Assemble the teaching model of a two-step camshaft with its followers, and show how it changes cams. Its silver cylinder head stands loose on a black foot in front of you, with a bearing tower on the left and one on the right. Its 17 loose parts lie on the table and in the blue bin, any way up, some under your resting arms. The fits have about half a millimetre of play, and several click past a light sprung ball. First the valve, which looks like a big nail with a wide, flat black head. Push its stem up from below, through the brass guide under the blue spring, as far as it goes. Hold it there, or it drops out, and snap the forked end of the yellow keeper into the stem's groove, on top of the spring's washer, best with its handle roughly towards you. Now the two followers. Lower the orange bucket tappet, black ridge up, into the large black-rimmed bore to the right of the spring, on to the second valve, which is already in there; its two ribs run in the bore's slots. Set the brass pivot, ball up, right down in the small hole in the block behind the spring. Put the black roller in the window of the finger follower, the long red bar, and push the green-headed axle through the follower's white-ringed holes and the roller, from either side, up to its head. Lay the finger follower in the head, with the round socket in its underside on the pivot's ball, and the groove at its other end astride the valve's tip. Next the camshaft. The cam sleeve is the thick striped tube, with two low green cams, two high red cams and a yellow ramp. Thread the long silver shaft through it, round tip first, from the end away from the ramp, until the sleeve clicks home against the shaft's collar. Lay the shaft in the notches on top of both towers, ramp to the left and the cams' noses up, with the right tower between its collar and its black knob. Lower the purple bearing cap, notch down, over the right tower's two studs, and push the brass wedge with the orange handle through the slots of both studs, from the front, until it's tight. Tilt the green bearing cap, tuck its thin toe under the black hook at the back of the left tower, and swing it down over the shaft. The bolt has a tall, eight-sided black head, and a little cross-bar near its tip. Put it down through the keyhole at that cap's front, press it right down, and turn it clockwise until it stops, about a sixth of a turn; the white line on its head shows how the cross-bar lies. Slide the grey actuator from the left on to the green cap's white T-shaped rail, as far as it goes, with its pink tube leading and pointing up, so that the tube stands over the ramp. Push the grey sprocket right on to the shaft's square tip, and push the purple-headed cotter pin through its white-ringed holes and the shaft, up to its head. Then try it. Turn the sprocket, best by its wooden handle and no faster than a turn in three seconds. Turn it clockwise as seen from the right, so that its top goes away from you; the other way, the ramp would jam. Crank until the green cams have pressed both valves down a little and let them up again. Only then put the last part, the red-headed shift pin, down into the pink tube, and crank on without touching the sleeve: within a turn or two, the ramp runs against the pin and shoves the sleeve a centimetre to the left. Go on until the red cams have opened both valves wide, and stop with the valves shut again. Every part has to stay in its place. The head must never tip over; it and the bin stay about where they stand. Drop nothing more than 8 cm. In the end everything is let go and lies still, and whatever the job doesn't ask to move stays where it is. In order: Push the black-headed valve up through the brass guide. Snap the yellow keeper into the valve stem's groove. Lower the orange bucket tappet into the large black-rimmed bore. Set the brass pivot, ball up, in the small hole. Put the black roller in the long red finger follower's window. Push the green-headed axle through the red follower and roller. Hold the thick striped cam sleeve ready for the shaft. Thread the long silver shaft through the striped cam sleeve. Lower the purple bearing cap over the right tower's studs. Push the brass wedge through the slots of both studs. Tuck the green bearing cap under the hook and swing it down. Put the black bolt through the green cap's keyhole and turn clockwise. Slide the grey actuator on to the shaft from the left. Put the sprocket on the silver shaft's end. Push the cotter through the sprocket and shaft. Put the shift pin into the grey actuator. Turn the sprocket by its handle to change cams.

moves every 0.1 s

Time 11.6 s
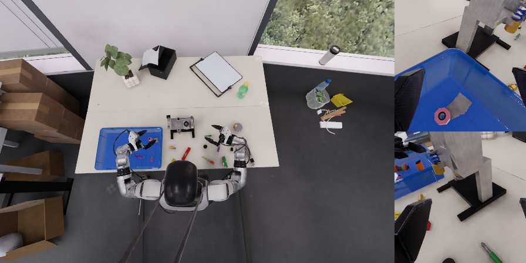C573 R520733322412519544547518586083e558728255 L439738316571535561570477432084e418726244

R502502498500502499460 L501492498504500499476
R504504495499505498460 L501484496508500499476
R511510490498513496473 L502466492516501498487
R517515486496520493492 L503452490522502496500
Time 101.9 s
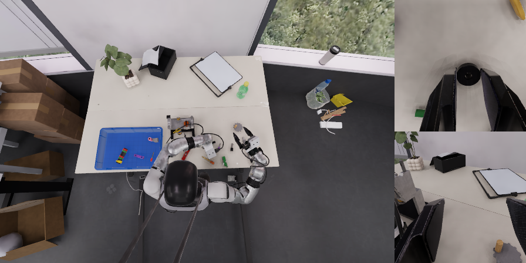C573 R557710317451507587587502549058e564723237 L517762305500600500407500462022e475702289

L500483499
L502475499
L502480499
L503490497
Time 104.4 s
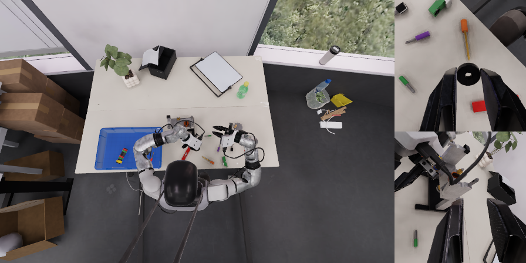C573 R520699312415537538502430572022e569709258 L504732296555578470445507417022e439699290

R461528476518474466500 L476475518484478476490
R467535478518476465500e500483512 L481486520489484483490
R470539479518476464500e499481513 L488491518493489488490
R477539484517479467500 L496495509497495493490
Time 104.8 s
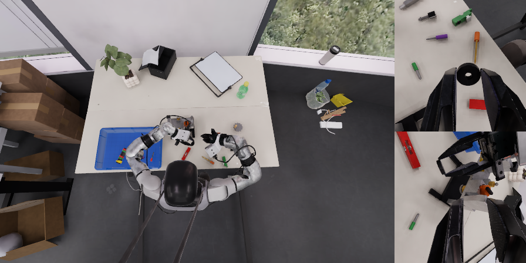C573 R508710305428565525451427548022e568704263 L498728302573562473463503407022e430703285

R480538487515481471500 L497497504499497497490
R488531492511488479500 L499498500
R492522496507492485500e496493509
R496511499503497493500e499493505
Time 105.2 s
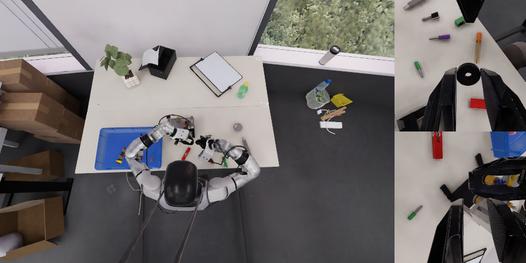C573 R504720301443579524427438529022e567702267 L497728303574561473464503407022e429703284

R497503502
R498500502
R499498503
R499497503
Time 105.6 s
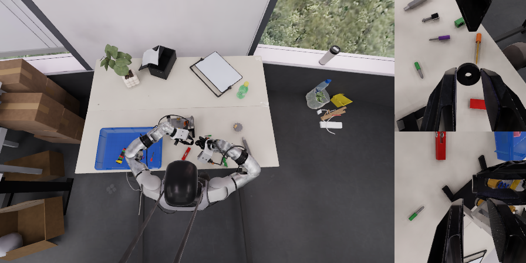C573 R503721301444579523426439529022e567701267 L497727303575561473464503407022e429703284

R499497503
R499497503
R499498502
R499499502
hold
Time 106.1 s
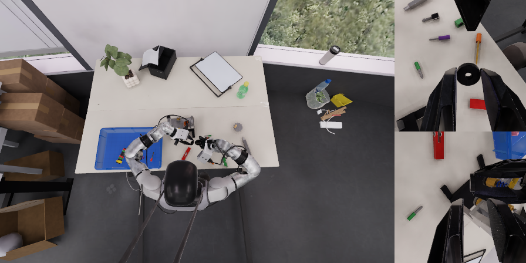C573 R503720301443579524426439529022e566701268 L497727303575561473464503407022e429703284

hold
hold
hold
R495508502500500499500
R490516505500500498500
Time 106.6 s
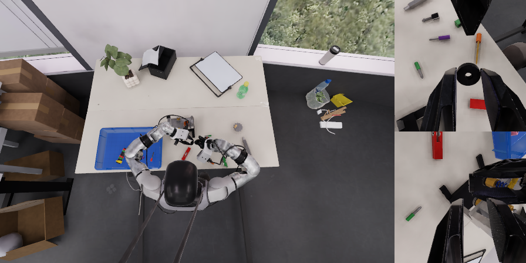C573 R502722302443579524427439529022e566702268 L497727303575561473464503407022e429703284

R488520506
R489519505
R493515504
R494511503e497499504
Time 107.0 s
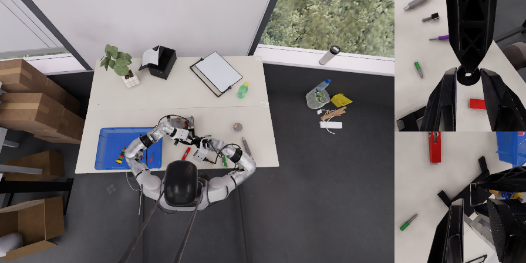C573 R498727303444580524426439529022e563705271 L497727303575561473464503407022e429703284

R498506502e499496502
R499503500
R501502499499500499478
R501501500500500499478
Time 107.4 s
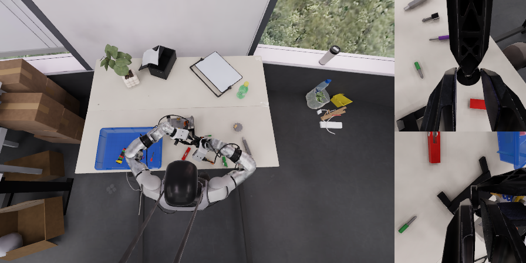C573 R497728304445580524426440529007e563704272 L497727303575561473464503407022e429703284

R501500500500500499491
R501500500500500499495
R500500500500500500495
R501500500500500500495
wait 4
L500500500500500500514
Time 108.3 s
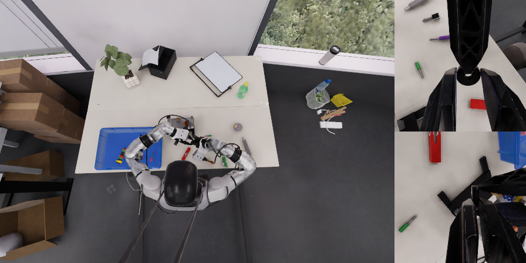C573 R498728304445580524425440529005e563704272 L497727303575561474464503407023e429703284

L500500500500500500511
L500500500500500500507
hold
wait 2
L496497502
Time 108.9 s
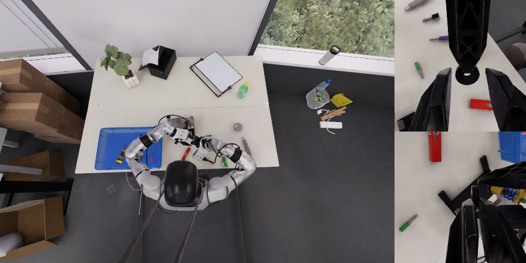C573 R498728304445580524425440529005e563704272 L497727303575561473464503407032e429703284

L491493504
L484486507
L480480509
L486484506
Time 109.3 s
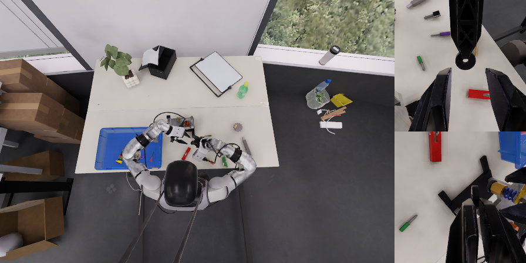C573 R498728304445580524425440529005e563704272 L492724305575561473465502406032e427701283

L494491503
L500496501
L500497501
L500497501
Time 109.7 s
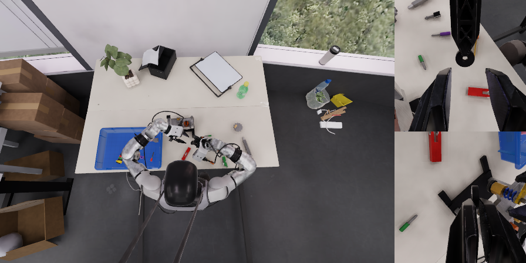C573 R498728304445580524425440529005e563704272 L491723305575561473465502406032e426700283

L501497501
L500497501
hold
hold
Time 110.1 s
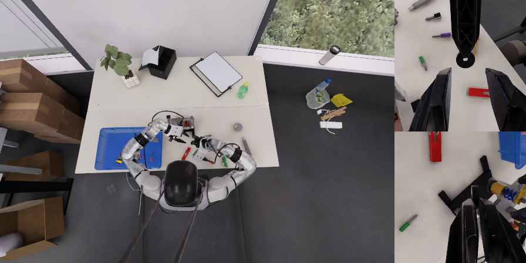C573 R498728304445580524425440529005e563704272 L491722305575561473464503407032e426700283

hold
hold
L494500497504505502514
L488500494508510504514
L480504489518520508509
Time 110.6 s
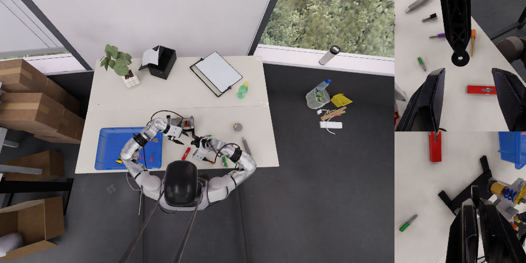C573 R498728304445580524425440529005e563704272 L488721304572563471457508410045e425699282

L474508484525528511500
L473513481529534513500
L475516480530536514500
L480521481531537514500e495488495
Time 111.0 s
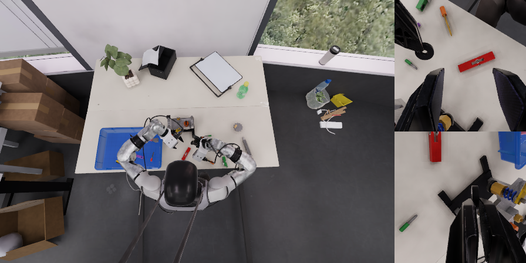C573 R498728304445580524425440529005e563704272 L480724298551581472425526439046e423696280

L483524482531537515500e495487495
L489530481530538515500
L494533481529537515500
L499535483529535514500
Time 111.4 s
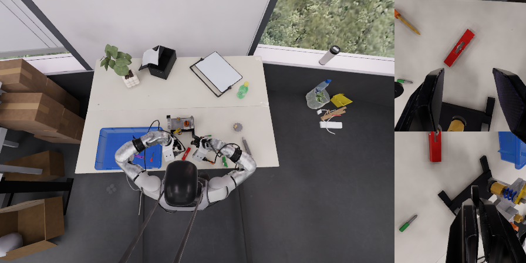C573 R498728304445580524425440529005e563704272 L476733292528595488404526488046e423694280

L504536485528534513500
L507536486526531512500e513505512
L508534489524528511500e516506514
L508532490520523509500
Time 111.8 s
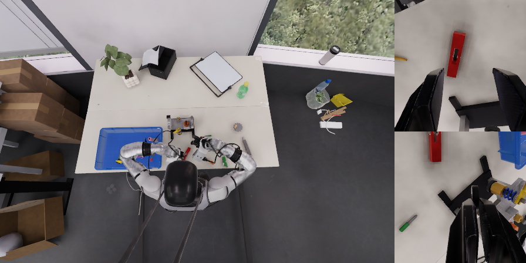C573 R498728304445580524425440529005e563704272 L479743287515598511406511531046e427696284

L509530491517519508500
L506522494512513506500
L504516497509509504500e513502508
L500510498504504502500e507497504
